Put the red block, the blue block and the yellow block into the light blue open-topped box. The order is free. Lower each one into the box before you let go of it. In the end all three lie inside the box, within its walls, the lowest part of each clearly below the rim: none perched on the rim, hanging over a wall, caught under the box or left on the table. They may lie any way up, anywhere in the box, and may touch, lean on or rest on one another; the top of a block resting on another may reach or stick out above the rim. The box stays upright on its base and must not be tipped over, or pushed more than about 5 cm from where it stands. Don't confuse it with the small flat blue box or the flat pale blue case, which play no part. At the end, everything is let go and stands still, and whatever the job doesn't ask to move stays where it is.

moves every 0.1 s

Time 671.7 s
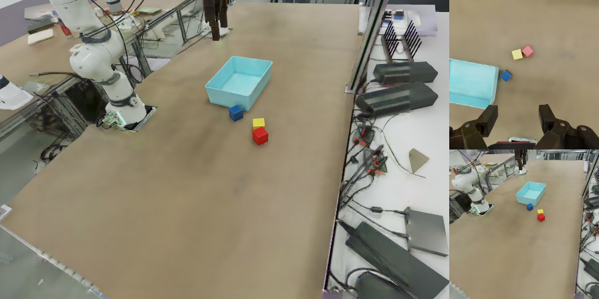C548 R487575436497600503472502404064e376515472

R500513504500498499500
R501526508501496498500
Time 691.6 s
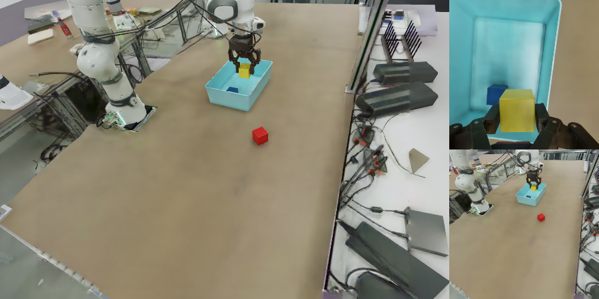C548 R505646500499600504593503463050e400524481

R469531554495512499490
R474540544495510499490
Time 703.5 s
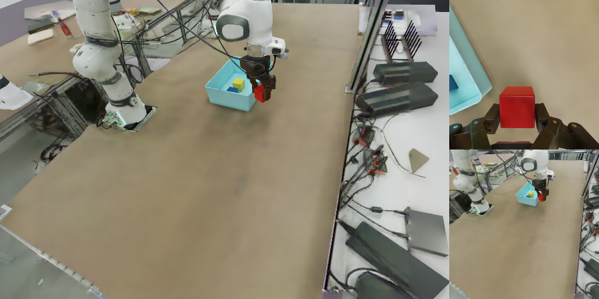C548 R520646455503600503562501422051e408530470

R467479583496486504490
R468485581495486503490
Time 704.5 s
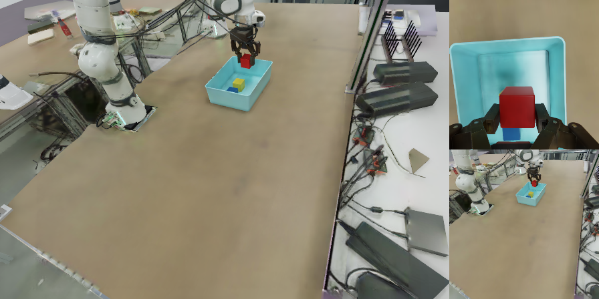C548 R509649524499600504587503451051e406528486

R494544551495495499490
R499551535496498499490
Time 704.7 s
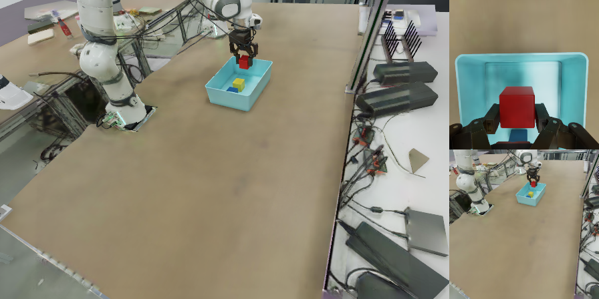C548 R507656533499600503589502454051e409531489

R502554523496500499490
R504549509496502499490
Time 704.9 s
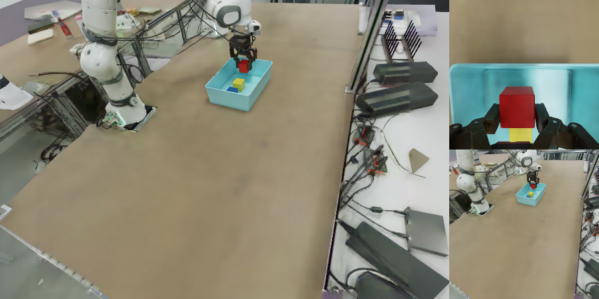C548 R506665538499600504589503455051e414535491

R504542500496502499490
R504530496496502499490
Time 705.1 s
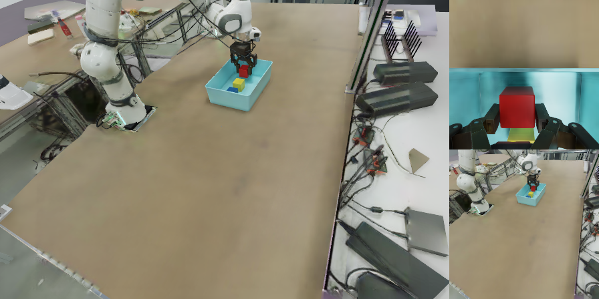C548 R506672539498600504589503455051e417539492

R504520494495502499490
R504510493495502498490
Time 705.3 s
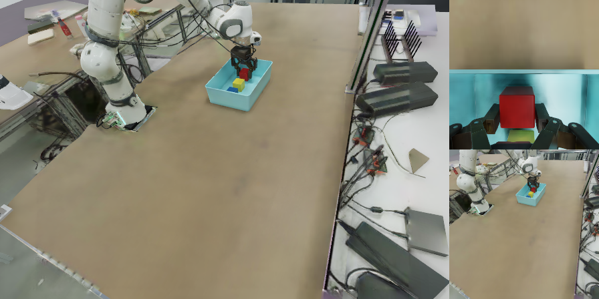C548 R507677539498600504589504455051e419541492

R504505493495502498490
R502501494495501498490
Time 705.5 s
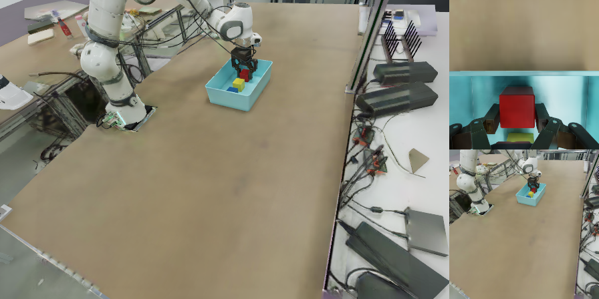C548 R507678539498600504589504455051e420542492

R502501493495501498490
R502501493495501498514
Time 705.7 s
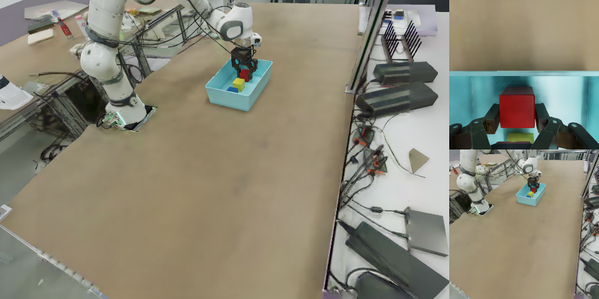C548 R507678539498600504589503455051e420542493

R502501493495501498514
R502501493495502498514
